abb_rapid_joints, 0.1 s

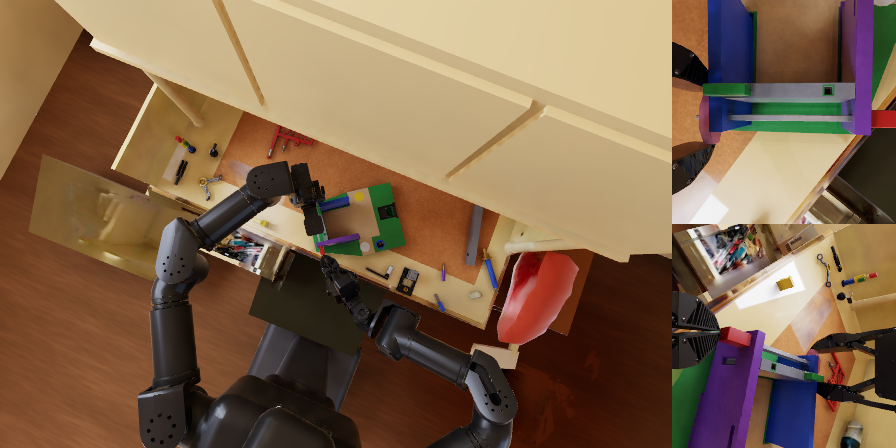R joints 85 -142 -56 -122 -92 -2 -26, 408 76 81, 44 71 -54, 81 -58 -9, 0. L joints -90 32 -93 -61 -5 -25 -83, 561 193 92, 0 1 -100, -59 81 1, 47. Camera 413 46 1126, 11 4 -99, 38 -93 0
T_ROB_R: MoveAbsJ [85.2,-142.1,-56.2,-122.5,-92.2,-1.7,-26.1], vmax, fine, tool0;
T_ROB_R: g_MoveTo 0.0;
T_ROB_L: MoveAbsJ [-90.4,32.4,-93.0,-61.1,-5.2,-25.0,-82.8], vmax, fine, tool0;
T_ROB_L: g_MoveTo 47.2;

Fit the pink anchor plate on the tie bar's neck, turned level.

T_ROB_L: MoveAbsJ [-90.5,31.8,-93.2,-60.5,-5.2,-25.1,-83.1], vmax, fine, tool0;
T_ROB_L: g_MoveTo 2.6;
